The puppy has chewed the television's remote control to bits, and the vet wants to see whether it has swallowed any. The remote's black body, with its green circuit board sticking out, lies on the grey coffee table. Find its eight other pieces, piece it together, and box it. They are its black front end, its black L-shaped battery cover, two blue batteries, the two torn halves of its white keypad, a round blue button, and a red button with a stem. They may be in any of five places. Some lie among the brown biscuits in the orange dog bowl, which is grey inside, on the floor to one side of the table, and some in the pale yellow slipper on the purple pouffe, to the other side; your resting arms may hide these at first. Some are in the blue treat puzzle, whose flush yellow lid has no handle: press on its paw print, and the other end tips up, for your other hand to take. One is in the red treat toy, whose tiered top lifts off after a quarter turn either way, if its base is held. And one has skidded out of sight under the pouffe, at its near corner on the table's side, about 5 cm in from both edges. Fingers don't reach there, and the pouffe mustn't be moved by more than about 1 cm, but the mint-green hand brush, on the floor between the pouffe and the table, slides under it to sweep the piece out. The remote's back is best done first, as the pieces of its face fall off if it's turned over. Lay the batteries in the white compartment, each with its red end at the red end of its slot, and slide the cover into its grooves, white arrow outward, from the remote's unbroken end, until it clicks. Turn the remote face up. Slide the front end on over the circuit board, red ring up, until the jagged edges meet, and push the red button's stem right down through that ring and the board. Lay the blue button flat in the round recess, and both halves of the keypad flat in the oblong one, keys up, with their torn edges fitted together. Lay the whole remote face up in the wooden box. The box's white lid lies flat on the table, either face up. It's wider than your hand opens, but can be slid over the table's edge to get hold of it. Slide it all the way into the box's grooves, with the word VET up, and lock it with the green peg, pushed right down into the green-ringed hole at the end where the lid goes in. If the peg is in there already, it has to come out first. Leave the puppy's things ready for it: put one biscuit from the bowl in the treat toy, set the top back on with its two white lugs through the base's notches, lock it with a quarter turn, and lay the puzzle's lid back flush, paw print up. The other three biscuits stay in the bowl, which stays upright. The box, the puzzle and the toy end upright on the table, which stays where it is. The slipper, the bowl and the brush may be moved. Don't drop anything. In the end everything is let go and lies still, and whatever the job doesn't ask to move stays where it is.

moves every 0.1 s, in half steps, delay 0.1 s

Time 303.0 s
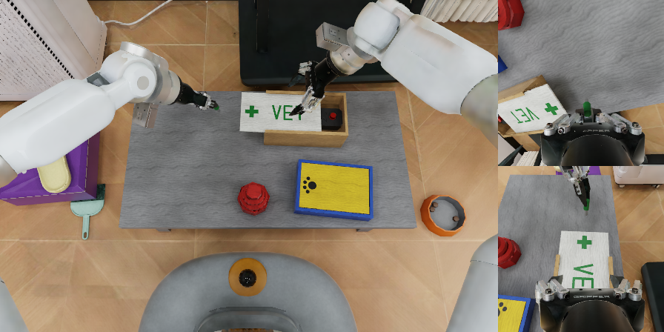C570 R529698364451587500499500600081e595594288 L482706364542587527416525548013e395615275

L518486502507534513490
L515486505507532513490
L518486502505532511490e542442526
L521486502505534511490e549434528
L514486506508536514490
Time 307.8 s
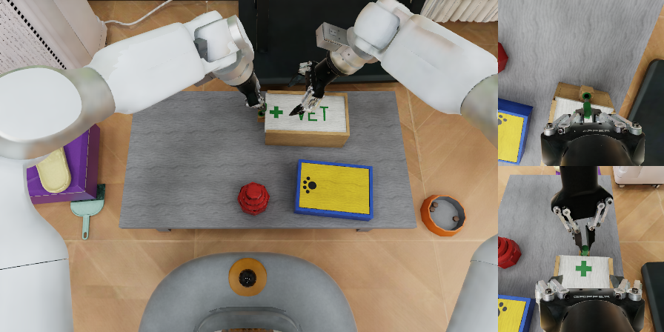C570 R529698364451587500499500600081e595594288 L514705363532594509477499597013e436594294

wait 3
L496502498
L490502498499500501490
L490502498
L490504501
L491506503
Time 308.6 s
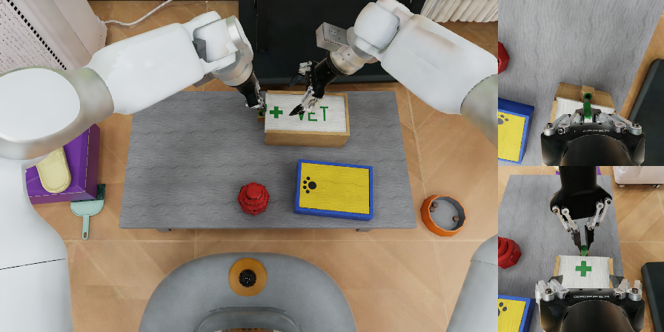C570 R529698364451587500499500600081e595594288 L514705363533594508477500597013e436594294

L491506503
L491506503
L491504503
L493504504
L494504503
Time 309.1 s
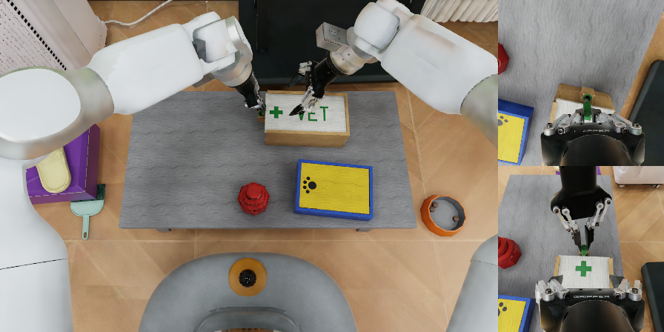C570 R529698364451587500499500600081e595594288 L513706363532594508477500597013e436594294

L497506500
L499504499
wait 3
L500502500
L501504501
hold
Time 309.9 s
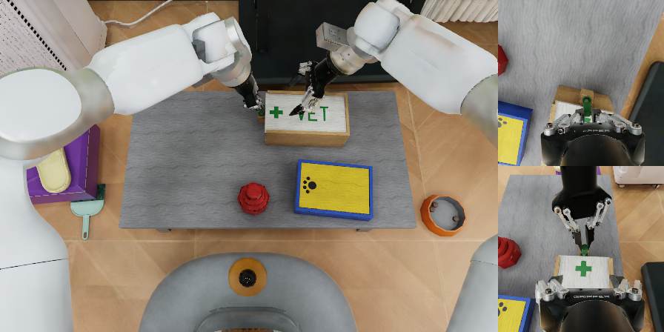C570 R529698364451587500499500600081e595594288 L513707363532594508477500597013e436595294

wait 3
L500504500
L500506500
L500504500
hold
hold
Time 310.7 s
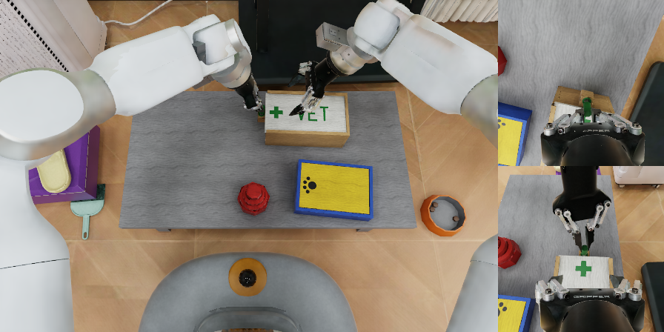C570 R529698364451587500499500600081e595594288 L513708363532594508477500597013e436595294

hold
L500506500
L500512500
L501512499
L501512499
L500514500
L500512500
L500506500499500501514
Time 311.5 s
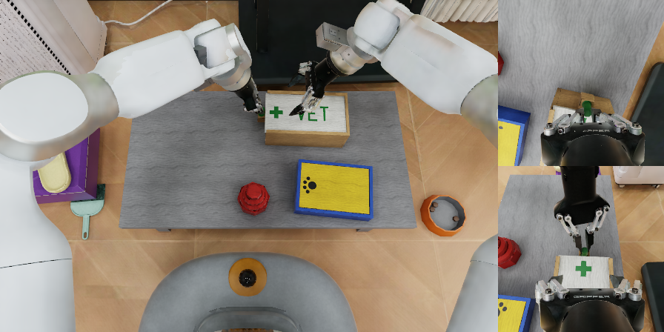C570 R529698364451587500499500600081e595594288 L513711363532594508477500597013e437597294

L501504499499500501510
L500504497500500500507
hold
hold
hold
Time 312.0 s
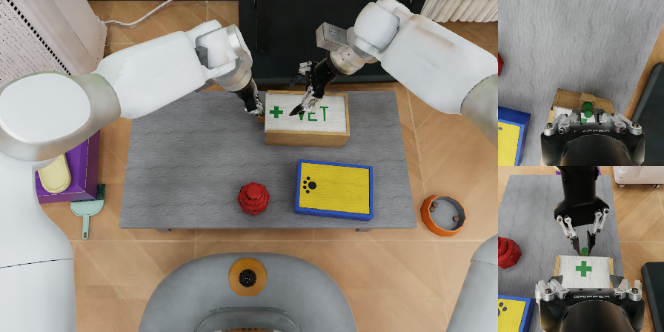C570 R529698364451587500499500600081e595594288 L513711363532595508477500597022e437597294

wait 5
R508466500 L494472500
R518432502 L490442498
R524410508 L489420503501500501512
R521410505 L489418500500500500512
R511446503e517486486 L493436498500500500524
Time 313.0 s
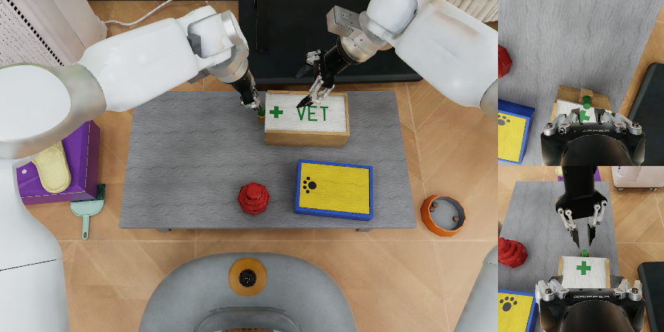C570 R533686363451587499499500600081e597589285 L511701362531595508476500597029e434591293

R501480504e511502495 L493458501500500500518
R496500498 L497472497500502500511
L496478498
L496480498
L496482498
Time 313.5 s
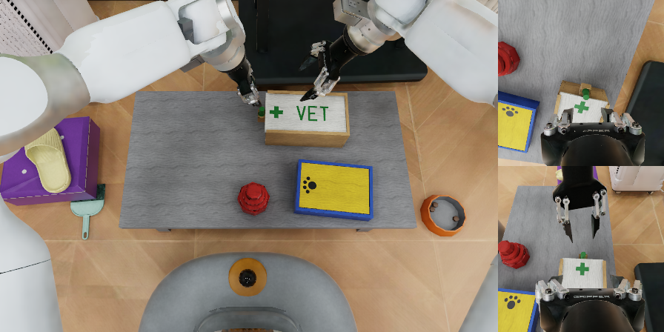C570 R534681364451587500499499600081e599587284 L509692362532595508477500597049e432585291

L497482500
L497482500e506478494
L497484500e507478496
L496492501
hold
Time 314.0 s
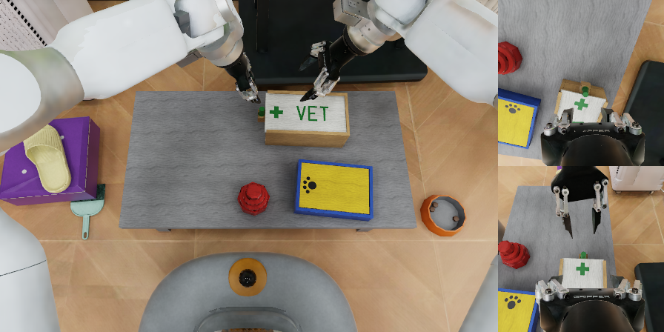C570 R534681364451587500499499600081e599587284 L509688362532594508476500597049e432581290

hold
hold
hold
hold
hold
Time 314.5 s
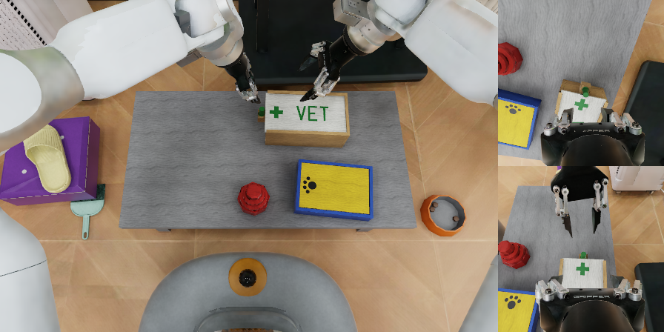C570 R534681364451587500499500600081e599587284 L509688362532595508477500597049e432581290

hold
hold
hold
hold
hold
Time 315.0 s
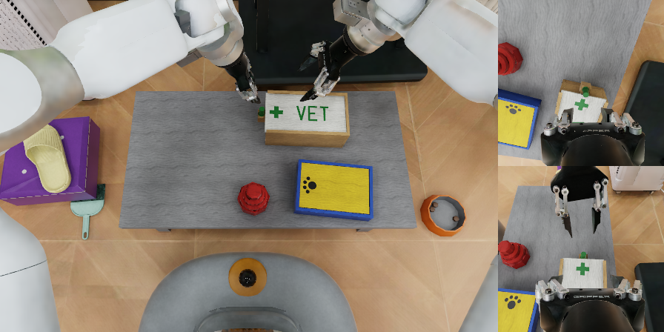C570 R534681364451587500499500600081e599587284 L509688362532595508477500597049e432581290

hold
hold
hold
hold
hold
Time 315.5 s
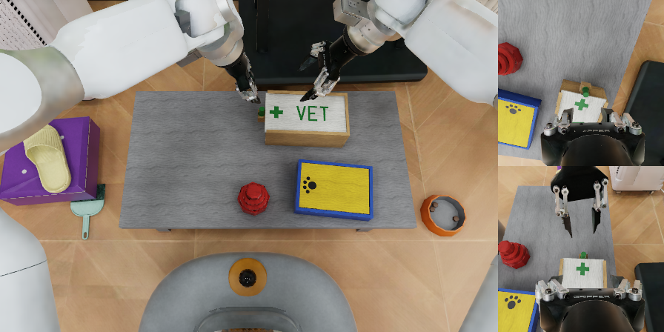C570 R534681364451587500499500600081e599587284 L509688362532595508477500597049e432581290

done
